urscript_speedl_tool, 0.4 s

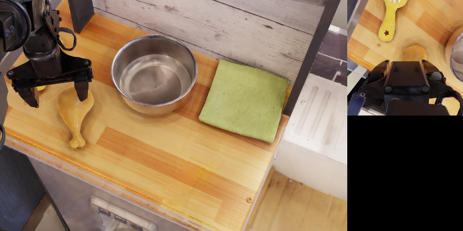R -150 554 341, 0 100 1, 99 0 16, 51. Camera 607, 0 88 48, 100 0 0

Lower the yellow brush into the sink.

speedl(in_tool([0.088, -0.031, -0.001, -0.01, 0.01, 0.41]), a=5)
rq_move(0)
